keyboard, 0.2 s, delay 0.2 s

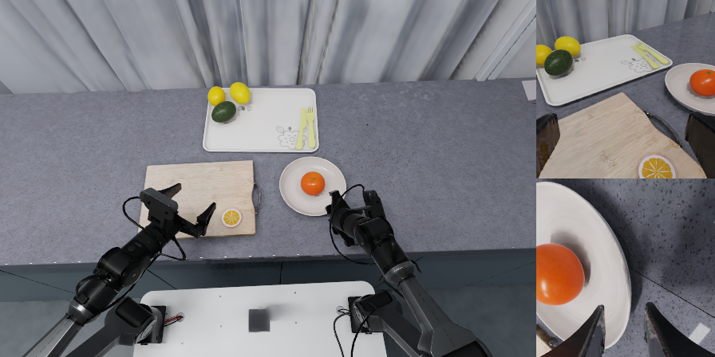R 163 837 339, -19 84 50, 30 54 -79, 28. L -186 708 329, 48 29 83, 86 0 -51, 97. Camera 896, -1 88 47, 100 1 0

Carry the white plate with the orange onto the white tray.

R> a2 f10 w6 x9
